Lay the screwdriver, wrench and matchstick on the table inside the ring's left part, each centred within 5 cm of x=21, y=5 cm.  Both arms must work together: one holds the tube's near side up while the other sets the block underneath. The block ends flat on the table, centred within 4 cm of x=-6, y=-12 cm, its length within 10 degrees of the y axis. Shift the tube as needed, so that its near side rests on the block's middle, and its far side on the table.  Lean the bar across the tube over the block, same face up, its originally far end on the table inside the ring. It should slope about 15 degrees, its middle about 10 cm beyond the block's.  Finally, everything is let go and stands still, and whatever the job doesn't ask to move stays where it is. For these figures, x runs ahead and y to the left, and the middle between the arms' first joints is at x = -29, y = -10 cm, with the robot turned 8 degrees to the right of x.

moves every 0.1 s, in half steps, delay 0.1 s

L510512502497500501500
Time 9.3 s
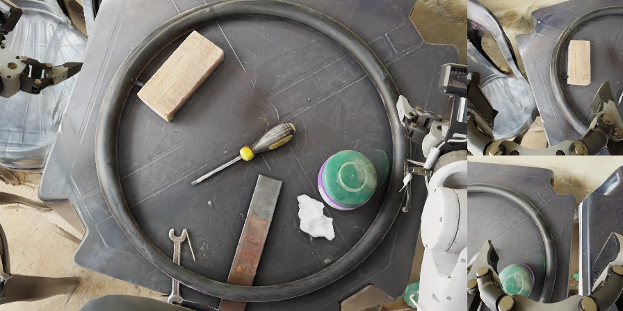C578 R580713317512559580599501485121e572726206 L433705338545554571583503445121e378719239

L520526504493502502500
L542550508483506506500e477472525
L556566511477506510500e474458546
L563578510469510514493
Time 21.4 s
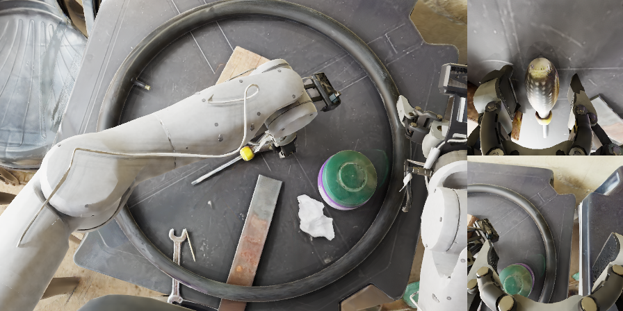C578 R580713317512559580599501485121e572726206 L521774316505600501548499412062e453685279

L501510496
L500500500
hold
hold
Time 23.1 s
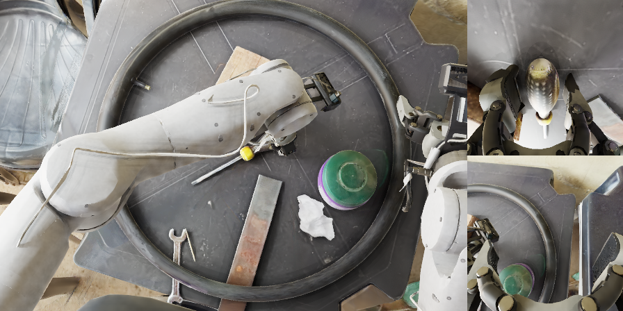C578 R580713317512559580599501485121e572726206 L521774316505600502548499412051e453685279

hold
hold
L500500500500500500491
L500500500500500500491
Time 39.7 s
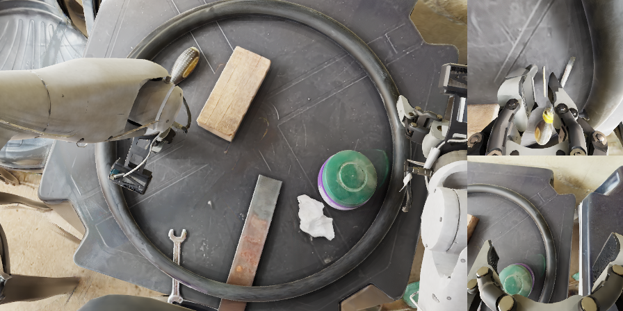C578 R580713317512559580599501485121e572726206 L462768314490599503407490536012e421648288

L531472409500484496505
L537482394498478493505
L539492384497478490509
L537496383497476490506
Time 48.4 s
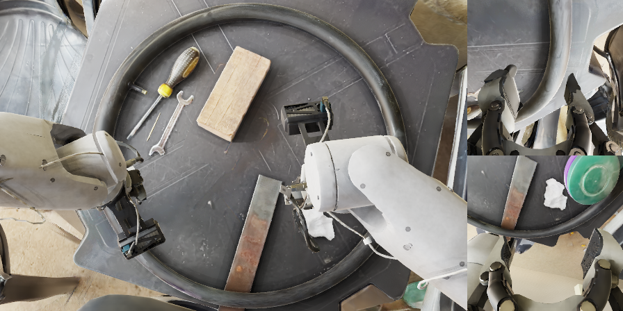C578 R529727278497600501599503512089e590661227 L451754281500600500414500448057e398634279

R421560443488522497492 L505526438500486500500
R430570449492524499490e433378529 L502536462498494499500
R450574459499532491494e415366531 L501536477
R463592464503540488492e407394535 L500522494
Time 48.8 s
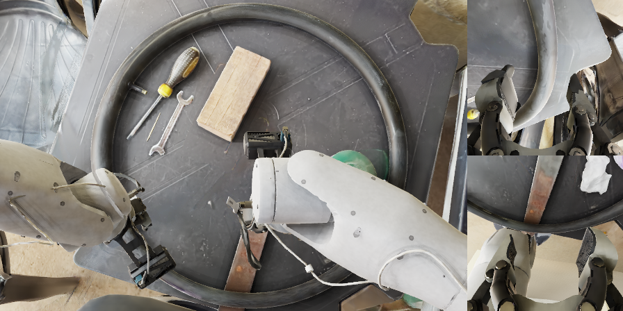C578 R512739269493600495600507497076e580653234 L452761272501600500418501443060e402636281

R471608463505546487495e414442539 L499508497
R486616471506544485494e434492543
R497620475506540485500e452532541
R502596479502524490500e463534533
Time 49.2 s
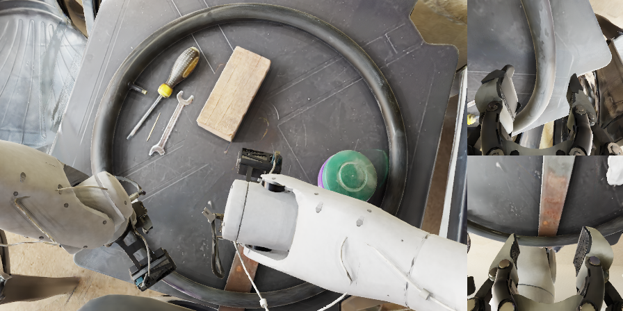C578 R509755267497600501597503474070e572648239 L452761272501600500418500443060e402637282

R499566480498508495500
R500528496
R501510498e492496503
Re494492500
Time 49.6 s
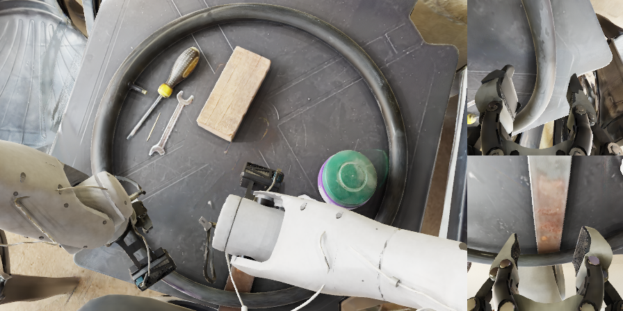C578 R508763264499600500596501471070e568651242 L452761272501600500418500443060e402637282

hold
hold
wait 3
R500512494 L497514497
R500524489 L496526494
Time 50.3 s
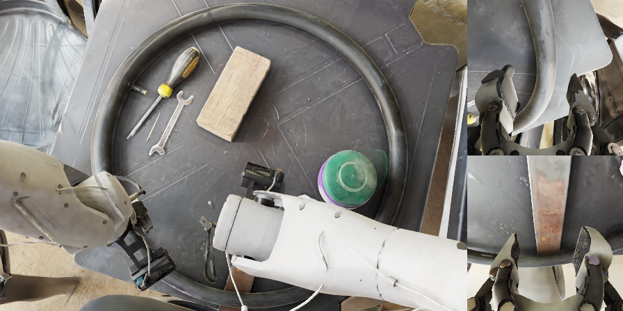C578 R509763264500600501596501470070e566651243 L452762272501600500418501443060e403638283

R500544485e476504512 L495544491
R498556482499502502500e466504517 L496556494
R506544491 L494548493
R506530496 L493532495
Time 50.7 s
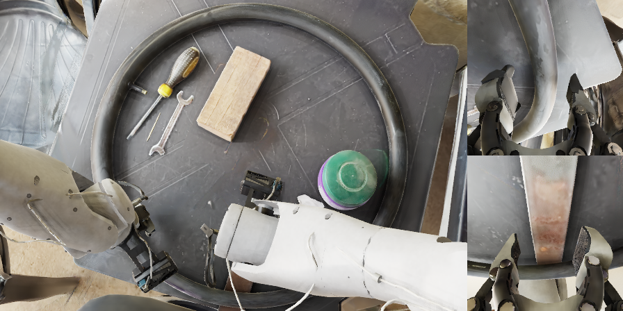C578 R509772262499600500595501469070e562652245 L452771271501600500418501443060e406644285

R500516500501498498460e471490508 L496516499499500502460
R500508500501498498460e466478506 L498508499499500502460
R504500501501498498460 L500502500500500500460e493508502
R504500501501500498460 L500500500500498500471e491506501
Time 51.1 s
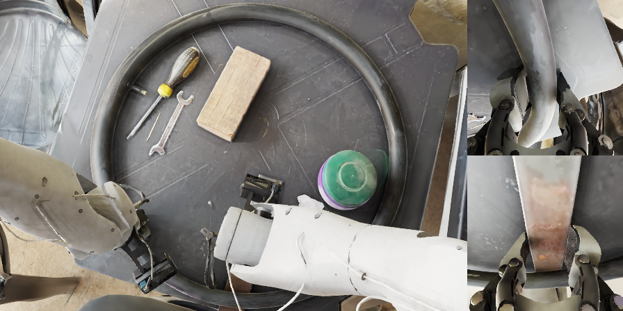C578 R508774261499600500595501470046e559651246 L452773271500600500417500444029e407646286

R504500501501500498460 L498500499500498500471
R502500501500500500460 L498500499500500500471
L499482502499500504490
L499466502496500505490
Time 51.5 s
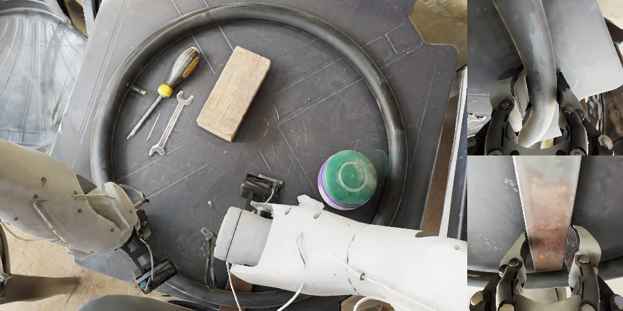C578 R509774261499600500595501470046e558650246 L451771271499600499418498443029e406644285

Re482486502 L505438504494500509490
Re478482502 L509418506492500514490
R502486501 L512412509492500514490
R500472500 L512416513492502514490e502452477
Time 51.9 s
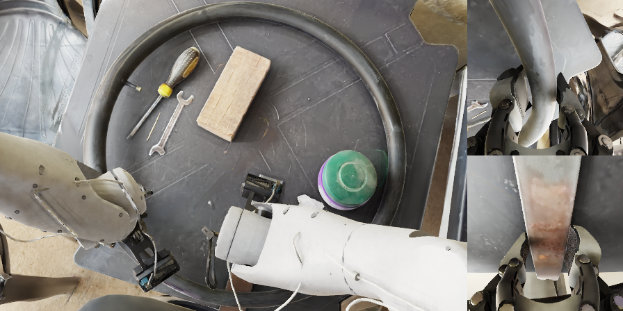C578 R510773261500600500595500470046e557647246 L451756270488599491419485444029e407636282

R495462502 L510436513496502509490e498466482
R493460502 L512454509499500504490
R493476502e486468492 L506476507
R494490500e482478497 L503492508
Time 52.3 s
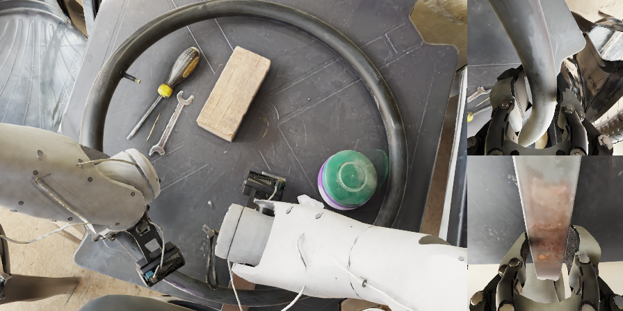C578 R509768262499600500595501470046e557644244 L453748271485598489419481444029e407630280

R496498499 L500498504
R497498497 L501498503
R494498498 L501498503
R494498498 L501498503
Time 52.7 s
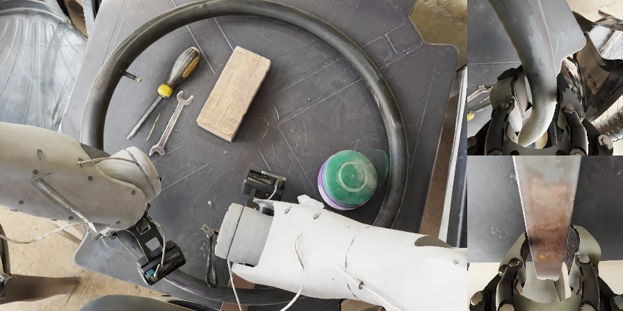C578 R509767262499600500595501470046e555642244 L453748272484598489419481444029e407630280

hold
hold
hold
hold
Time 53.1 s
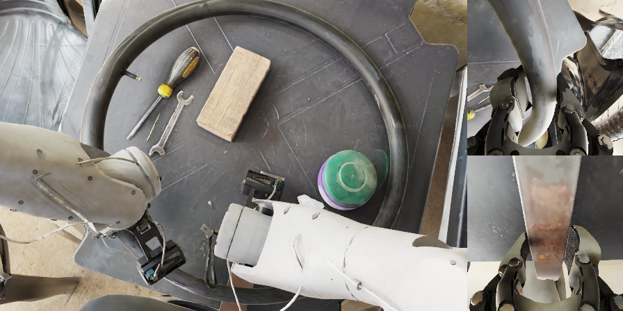C578 R509767262499600500595501470046e555642244 L453748272485598490419482444029e407630279

R500500515
R500500532
R505502571500498500490
R506502595
R514502617500498500490
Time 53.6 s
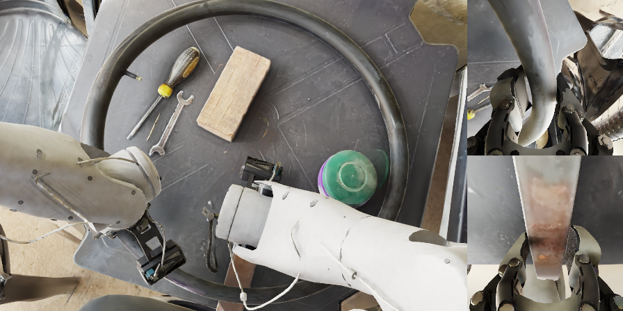C578 R509767273498600498596501472046e552644246 L453748272485598490419482444029e407630279

R520502626497496501490
R535504623498496499490
R547504621500498500490
R546514595
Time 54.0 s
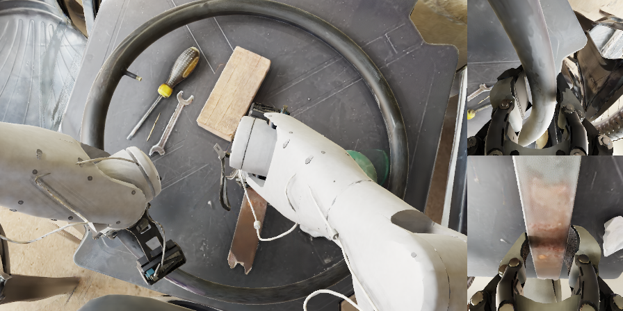C578 R516768298497600495597501475046e547653249 L453748272485598490419482444029e407630279

R542522579500500500490e496568516
R524528542e503558510
R506528522
R500516506500502500518
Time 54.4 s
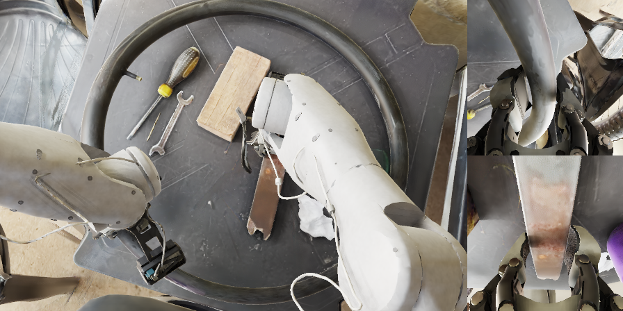C578 R521772306497600495597501476046e546660251 L453748272485598490419482444029e407630279

R500506504500500500518
R500502504500500500517
R502504501
R503504499
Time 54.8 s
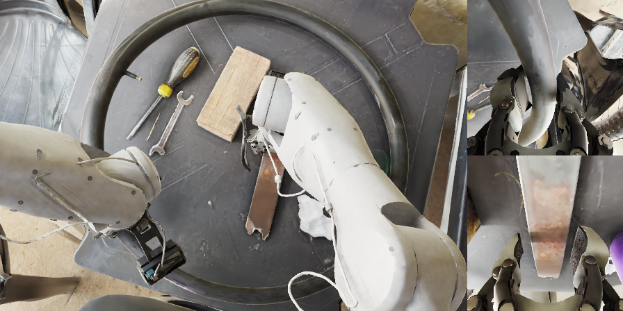C578 R521773307497600495597501475063e545662252 L453748272485598490419482444029e407630279

R503504499
hold
hold
hold
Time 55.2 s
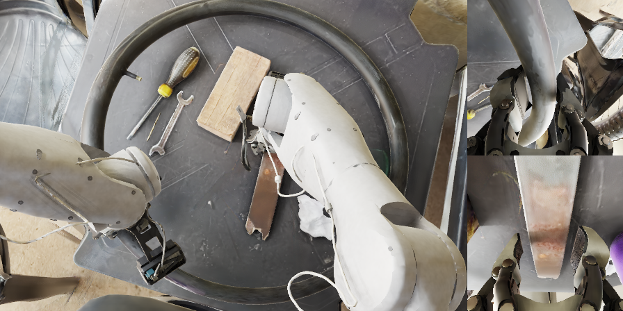C578 R521773307497600495597501475063e545661251 L453748272485598490419482444029e407630279

hold
R500482500
R497464501
R486438518507502503500
R477426532513506505500
R464436555521510506509
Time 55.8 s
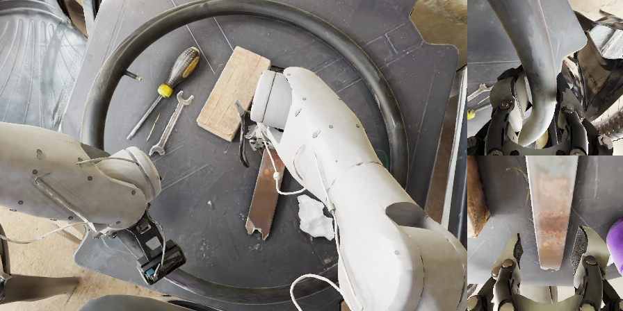C578 R518762311496600501596504473065e546657251 L453748272485598490419482444029e407630279

R453456565527512508509e511502498
R440478577532514512525e509526504
R430490584534518518521
R437498578527516513526
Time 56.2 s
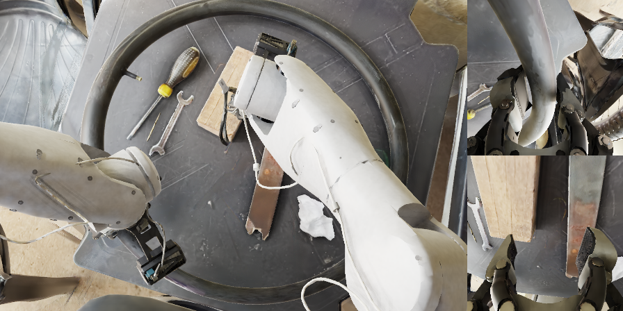C578 R507757328490597524592518465092e545659251 L453748272485598490419482444029e407630279

R441498569522512511515
R454498551514508508512
R465500534509504506505
R480500518
